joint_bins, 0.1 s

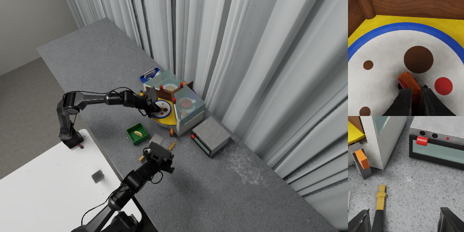R joints 6 60 -61 10 42 -8, 307 -229 207, 77 24 -59, 30 -96 -1, 49. L joints -34 113 -102 8 44 -15, 455 39 121, 60 -27 -75, -42 -91 -1, 10. Camera 111 -516 1065, 34 41 -84, 77 -64 0

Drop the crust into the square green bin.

128 128 128 128 128 128 127 125 123 136 128 128 127 0
